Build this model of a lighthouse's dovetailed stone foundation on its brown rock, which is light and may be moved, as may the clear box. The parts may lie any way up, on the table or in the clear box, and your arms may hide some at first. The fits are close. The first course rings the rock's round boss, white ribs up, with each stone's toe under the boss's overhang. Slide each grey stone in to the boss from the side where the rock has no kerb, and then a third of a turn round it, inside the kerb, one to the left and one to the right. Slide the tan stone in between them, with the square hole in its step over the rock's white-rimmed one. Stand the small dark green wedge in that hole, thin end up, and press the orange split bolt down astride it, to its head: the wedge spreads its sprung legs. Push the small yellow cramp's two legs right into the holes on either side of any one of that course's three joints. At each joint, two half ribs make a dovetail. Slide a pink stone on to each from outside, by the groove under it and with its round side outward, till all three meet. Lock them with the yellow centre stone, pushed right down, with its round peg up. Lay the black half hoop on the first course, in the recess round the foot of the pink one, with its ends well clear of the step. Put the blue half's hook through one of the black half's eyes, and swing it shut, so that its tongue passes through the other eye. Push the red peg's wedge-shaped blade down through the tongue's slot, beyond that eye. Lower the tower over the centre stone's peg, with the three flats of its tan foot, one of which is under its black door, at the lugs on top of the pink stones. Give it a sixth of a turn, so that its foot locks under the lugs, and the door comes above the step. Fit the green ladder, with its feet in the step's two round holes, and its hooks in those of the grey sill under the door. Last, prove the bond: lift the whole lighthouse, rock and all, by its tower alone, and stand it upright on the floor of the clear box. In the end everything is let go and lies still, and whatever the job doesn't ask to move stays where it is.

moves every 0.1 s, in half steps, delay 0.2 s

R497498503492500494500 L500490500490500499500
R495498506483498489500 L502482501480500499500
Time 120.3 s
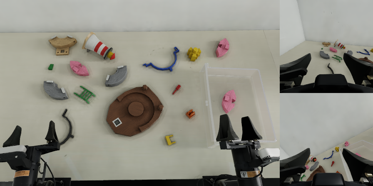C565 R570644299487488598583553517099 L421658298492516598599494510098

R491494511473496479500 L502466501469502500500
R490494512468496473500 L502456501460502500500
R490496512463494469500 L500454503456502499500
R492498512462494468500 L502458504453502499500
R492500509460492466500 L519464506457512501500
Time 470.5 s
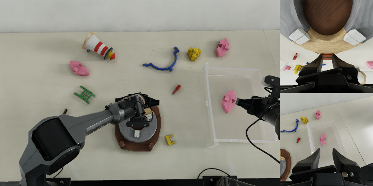C565 R593652313512584553597503474037 L497700334505588547400503505026

L492526488494498513490
L491526492495498512490
L491526492494498510490
L491526492494498510490
L489526491495498509490
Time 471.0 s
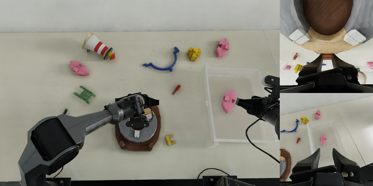C565 R593652313512584553597503474037 L497700334504588547400502504025

L489526491495498509490
L491524492494498508490
L491524492495498506490
L491522492495498506490
L491522492493498505490
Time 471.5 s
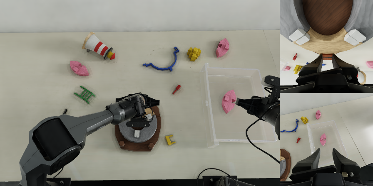C565 R593652313512584553597503474037 L497700334502588547400500504025

L491522492493498505490
L491522492495498506490
L491522492495498503490
L491522492495498503490
L491522492495498503490
L491522492495498503490
L491522492495498512490
L491522492494498519490
L490522494495498515490
L487522494495498506490
L487522494494500495490
L485522493495500488490
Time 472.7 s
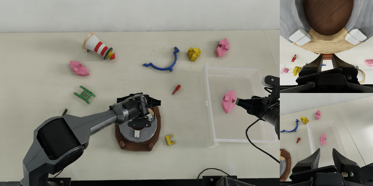C565 R593652313512584553597503474037 L497700334498588547400496504025

L488522492495500485490
L488518492495498485490
L489522491494498498490
L491522489494498510490
L490524487494498519490
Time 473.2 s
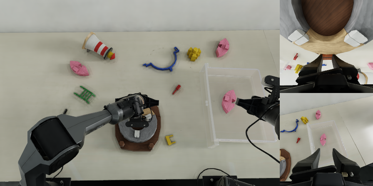C565 R593652313512584553597503474037 L497701334506588547400504505025

L489522491495496525490
L488522492496496517490
L488522492495496512490
L485522493496498499490
L485522493494498492490
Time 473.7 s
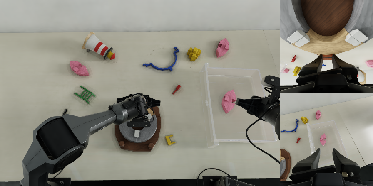C565 R593652313512584553597503474037 L497701334499588547400496505025

L485522493495498488490
L487522491495498485490
L488524490494496498490
L491524489494496510490
L489526488494496513490
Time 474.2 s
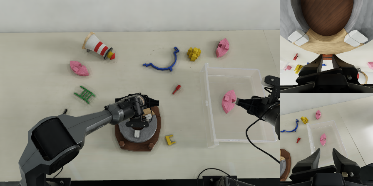C565 R593652313512584553597503474037 L497701334506588548400503506025

L488524490494496510490
L488524490494498508490
L488524490495498506490
L488524490495498506490
L488524490495498506490
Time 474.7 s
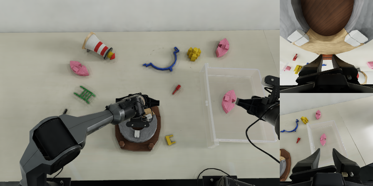C565 R593652313512584553597503474037 L497701334503588548400501505025

L488524490495496506490
L488524490495496506490
L488524490495496506490
L488524490493498505490
L488524490493498505490
L488524490493498505490
L488524490493496505490
L489524491494496513490
L490524494494498519490
L490524494494498510490
L487524494494498498490
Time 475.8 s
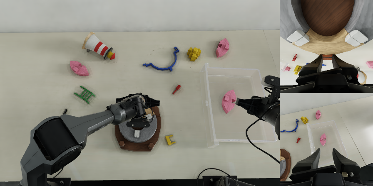C565 R593652313512584553597503474037 L497701334500588548400497505025

L487524494493498489490
L488524492493498484490
L491524492494498495490
L491528489494498508490
L491528489494498510490
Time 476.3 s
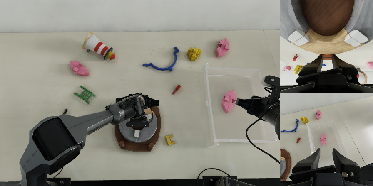C565 R593652313512584553597503474037 L497701334504588548400502505025

L490528494495498509490
L488528492494498508490
L488528492495498506490
L490526494495498506490
L491526492495498506490
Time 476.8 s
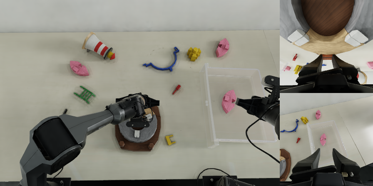C565 R593652313512584553597503474037 L497701334503588548400500505025

L488528492495498506490
L488528492495498506490
L490526494495498506490
L489528491493498505490
L489528491493498505490
L490526494495498506490
L490526494495498506490
L492518494495498503490
L495510496499498502490
L497504497
L500498500500500500490
R486498507496490499500
R474498512491480498500
R460506516487468494500 L498498499500500500514
R449514517482458490500 L498498499500500500510
R442522516481454489505 L500498500500500500505
R443524514481454489505 L499494502
R446526511481454489505 L498480493
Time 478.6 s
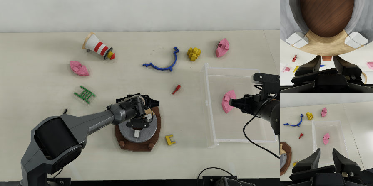C565 R585654316505587549600498494039 L497701334502588547400500505035

R445528509482454487500 L496466483
R444528507482454487500 L493456486502494494500
R444528504482454487500 L494448492505490488500
R443528502483454486506 L490448505508482478500
R443528499485454487506 L489448517510474469500
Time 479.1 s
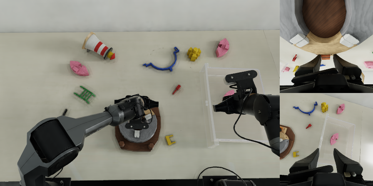C565 R573660318498592538596492526043 L495699332501588547400500503035

R444530497485454487505 L489452522513468461494
R446530493485452487500 L491452529514468456494
R445530490483452486500 L494452529513470454493
R447530489483452486500 L496452526511472454495
R446532486486454485505 L497452521509472452494
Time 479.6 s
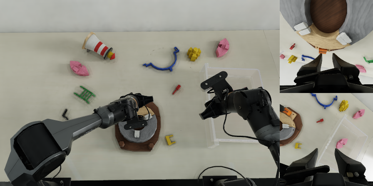C565 R561666318494596528582489556051 L491695333508586551403519482027

R448532484486454485505 L499454517507474451500
R449532480486452485500 L500456513505474451494
R450534478486452485500 L499458510503476450495
R453534475486452485500 L499460504500476450494
R452534473486452485500 L500460500498478451500
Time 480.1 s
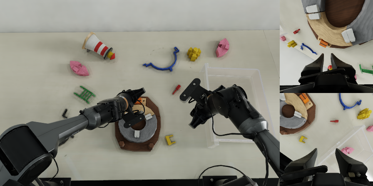C565 R550673315495598517558489580055 L489692334519581555418544464018

R455534470486452485500 L501462493493480449495
R456536468487452484500 L502464488490480450500
R459536465487452484500 L503466484489480451500
R460538463487452484500 L504468480488480450500
R463538460487452484500 L505470475485482450500
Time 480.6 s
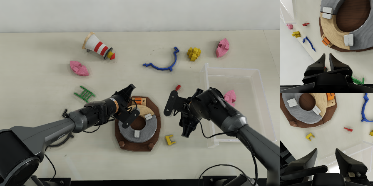C565 R539679310499600509528492596055 L487691331533578553440561448011

R464540459487452484500 L505470473482480450500
R467540459487452484500 L505472470479482453489
R470540458487452484500 L504472467476482454489
R471542457489454485500 L504474461475486455500
R474542457489454485500 L505476457474486457500
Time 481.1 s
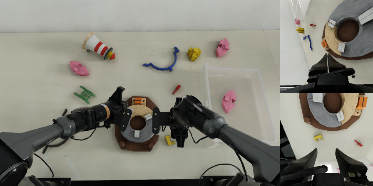C565 R531687302507600502495498600055 L486691323546576547467564430000

R480544462492460488500 L506478456473486458500
R486542467493464489500 L506478453471486460500
R494530479495478493500 L506478450469488463500
R499516489497488495500 L506480447467488464500
R500508494498494496500 L507480446465488464500
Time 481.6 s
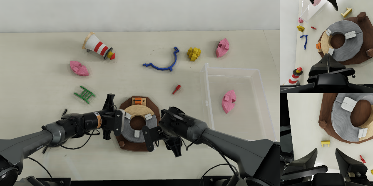C565 R526694295514599499470505595055 L486691313558573537491551414000

R501506496 L506482444465488464500
R503504497 L505480441463490466500
R503504497 L505480441463490469500
R503504497 L505482439462490470500
L505482439462490470500
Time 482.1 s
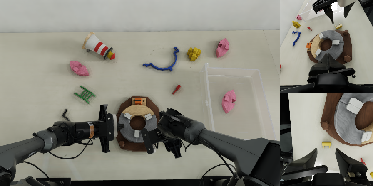C565 R527695295514599499469506595055 L485691299569569522509523403000

L504490443465490473500
L505494451467492474500
L506504471480496480500
L509514489490496487500
L509508502501498490500
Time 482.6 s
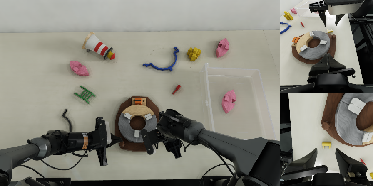C565 R527695295515599499469506595055 L484692288575565512516499401000

L509496505504500493500
L510488506504500493500
L510494503502500491500
L509502505502500491500
L510506503502502491500
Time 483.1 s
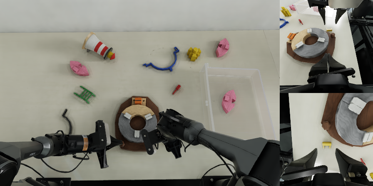C565 R527695295515599499468506595055 L484695288575564512518498402000

L509504505504502493500
L507502504502500494500
L503506503
L500512503
L497516503
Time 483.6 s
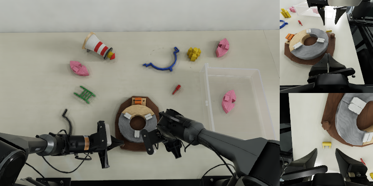C565 R527695295515599499468506595055 L486697288578561512516498401000

L490520502
L489522501
L488522498498498506500
L488520498496498507500
L489520501496498507500
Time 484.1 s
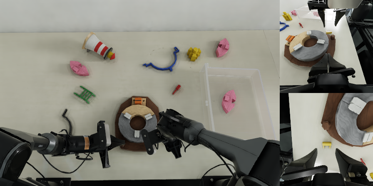C565 R527695295515599499468506595055 L487696288581558512516499401000

L489520501496498507500
L490520499498498509500
L488520498497498510500
L487520500497498510500
L487520500495498509500
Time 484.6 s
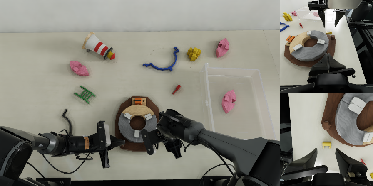C565 R527695295515599499468506595055 L487696288581557513516499401000

L487520500497498510500
L489520501497498510500
L487520500497498510500
L487520500497498510500
L487520500497498510500
R494518498 L487520500497498510500
R491532498499502502500 L489520501497498510500
R488538498 L487520500497498510500
R492534501 L487520500497498510500
R495528503 L487520500497498510500
R497524503 L487520500497498510500
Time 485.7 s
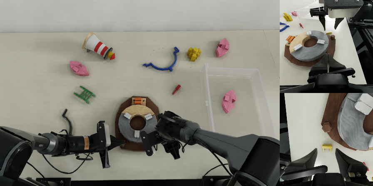C565 R526701294516599498468507594055 L487696288581557513516499401000

R499520504 L487520500497498510500
R500518503 L487520500497498510500
R500516503 L489520501497498510500
R502516504 L487520500497498510500
R502514504 L487520500497498510500
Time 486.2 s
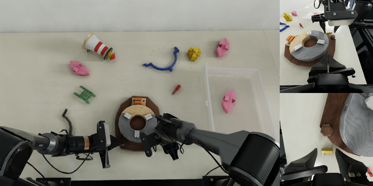C565 R526706294515599498467507594055 L487696288581557513516499401000

R502508504 L489520501497498510500
R502504504 L489520501497498510500
R502500504 L487520500497498510500
L487520500497498510500
R502500504502504501469 L487520500497498510500
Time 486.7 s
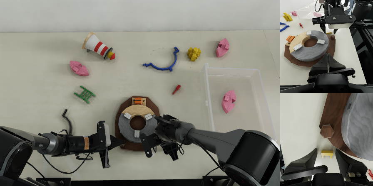C565 R526707294515599498467507594055 L487696288581557513516499401000

R502500504502504501469 L487520500497498510500
R500500503502504501483 L489520501497498510500
R500500503502502501490 L487520500497498510500
R500500503502502501490 L487520500497498510500
R502500501500500500490 L487520500497498510500
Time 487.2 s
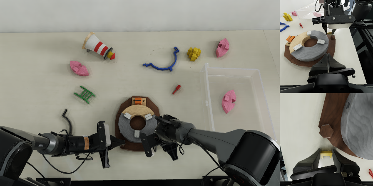C565 R526707294515599498468506595035 L487696288581557513516499401000

L489520501497498510500
L489520501497498510500
L487520500497498510500
L487520500497498510500
L487520500497498510500
L487520500497498510500
L487520500497498510500
L487520500497498510500
L487520500497498510500
L487520500497498510500
L487520500497498510500
L487520500497498510500
L487520500497498510500
R500480500 L487520500497498510500
R497460500500502500490 L487520500497498510500
R495444506500514503490 L489520501497498510500
R491438511500528503490 L487520500497498510500
R488444514500540506490 L487520500497498510500
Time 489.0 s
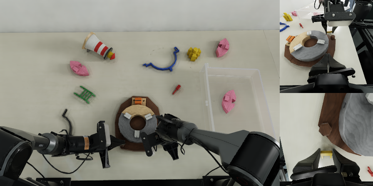C565 R526703295514599499470506595035 L487696288581557513516499401000

R488452511499548507490 L487520500497498510500
R489462509499552507490 L487520500497498510500
R487466510499554507490 L489520501497498510500
R487470510498554506490 L487520500497498510500
R487472510496554507490 L487520500497498510500
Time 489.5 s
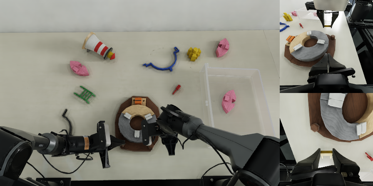C565 R526696299511599496499504600035 L487696288581557513516499401000

R489474509496554507490 L487520500497498510500
R489478509496554507490 L487520500497498510500
R488478511498552506490 L487520500497498510500
R487480510498552506490 L487520500497498510500
R487480510496552507490 L487520500497498510500
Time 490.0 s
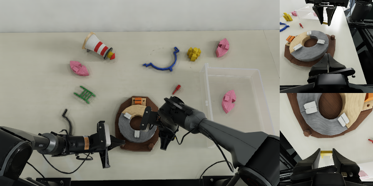C565 R526692301506600492534505594035 L487696288581557513516499401000

R488482511495554506490 L489520501497498510500
R488484511495554506490 L489520501497498510500
R487486512495552506490 L487520500497498510500
R487488512493552505490 L487520500497498510500
R487488512493552505490 L487520500497498510500
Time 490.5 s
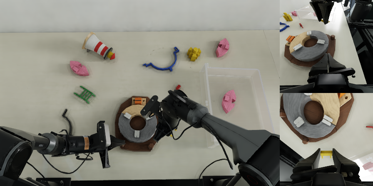C565 R525690304500600491564507576035 L487696288581557513516499401000

R488488511493552505490 L489520501497498510500
R488490511493552505490 L487520500497498510500
R488490514493552505490 L487520500497498510500
R488490514493554505490 L487520500497498510500
R488490514493554505490 L487520500497498510500
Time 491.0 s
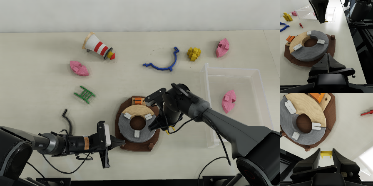C565 R525689307494599489587510549035 L487696288581557513516499401000

R488492514490552505490 L487520500497498510500
R487492515490552505490 L487520500497498510500
R487492515490552505490 L487520500497498510500
R489494517490552505490 L487520500497498510500
R489494517490552505490 L489520501497498510500
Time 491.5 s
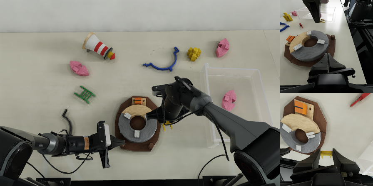C565 R525689310489599489598513515035 L487696288581557513516499401000

R489494517490552505490 L487520500497498510500
R489494517490552505490 L487520500497498510500
R490496518490552505490 L489520501497498510500
R489498519490550505490 L487520500497498510500
R489498519490550505490 L487520500497498510500
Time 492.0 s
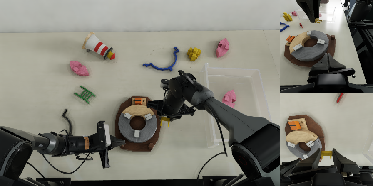C565 R525689314483598489597514479035 L487696288581557513516499401000

R487500521490552505490 L487520500497498510500
R488500524490552505490 L489520501497498510500
R489502525490552505490 L487520500497498510500
R489504525490552505490 L487520500497498510500
R488506526490552505490 L487520500497498510500
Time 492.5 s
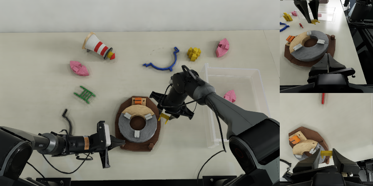C565 R526691316479597488583512446035 L487696288581557513516499401000

R488510529492552506490 L487520500497498510500
R488512529492552506490 L487520500497498510500
R491518526490548505490 L487520500497498510500
R491520523492542503490 L487520500497498510500
R492516519495532503490 L487520500497498510500
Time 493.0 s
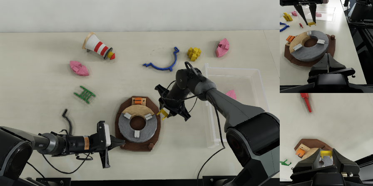C565 R526695320475596490558507419035 L487696288581557513516499401000

R490512515497522503490 L487520500497498510500
R490512512499516504490 L487520500497498510500
R491514508497512503490 L487520500497498510500
R493516505497510503490 L487520500497498510500
R493516502496510502490 L489520501497498510500
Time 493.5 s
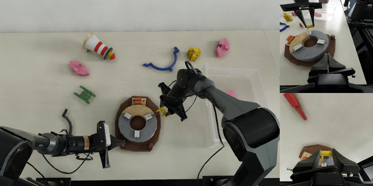C565 R526698323474596492548506412035 L487696288581557513516499401000

R493514502497510503490 L487520500497498510500
R493508502497508503490 L487520500497498510500
R492502501497506503490 L487520500497498510500
R492500501 L487520500497498510500
R492498501 L487520500497498510500
